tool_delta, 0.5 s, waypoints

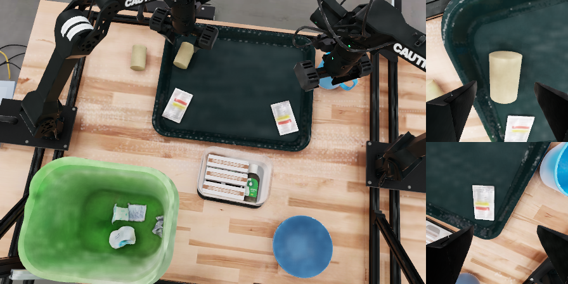R 279 795 351, -11 99 -11, 95 14 28, 74. L -71 887 512, -4 99 -10, 93 0 -37, 64. Camera 953, 1 97 25, 100 -1 0

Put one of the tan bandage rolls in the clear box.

R500500500500500500501 L500499505500500500501
